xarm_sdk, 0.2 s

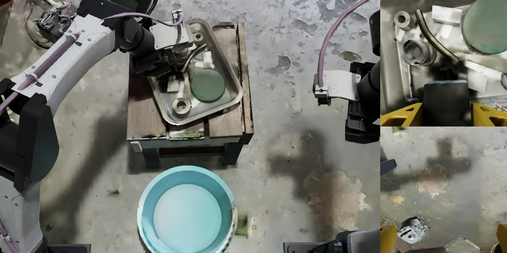R 284 -329 493, -1 -1 -100, 98 -21 -1, 91. L 438 55 431, 18 -37 -91, -96 -27 -8, 38. Camera 16 -4 1201, 32 0 -95, -1 -100 0
right.set_servo_cartesian([284.5, -328.8, 492.8, -179.3, 0.6, 78.2])
right.set_gripper_position(826)
left.set_servo_cartesian([437.6, 55.5, 431.5, -175.2, -23.8, -76.4])
left.set_gripper_position(346)

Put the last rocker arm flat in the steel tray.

right.set_servo_cartesian([284.6, -328.7, 492.7, -179.4, 0.6, 78.2])
right.set_gripper_position(825)
left.set_servo_cartesian([465.1, 63.3, 433.4, -175.6, -26.2, -70.9])
left.set_gripper_position(0)
